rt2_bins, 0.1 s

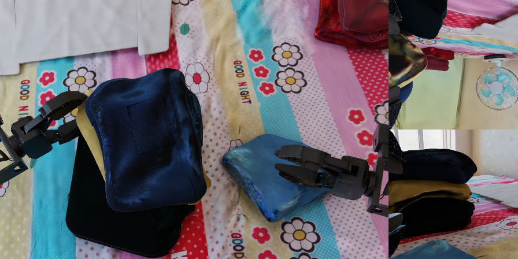R 401 -190 143, 43 88 -20, -9 -18 -98, 52. L 569 204 127, 55 -83 -8, 5 -7 100, 62. Camera 155 2 819, 44 -4 -90, -8 -100 0

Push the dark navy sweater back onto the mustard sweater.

0 131 138 126 129 127 132 93 128 128 128 128 128 128 174
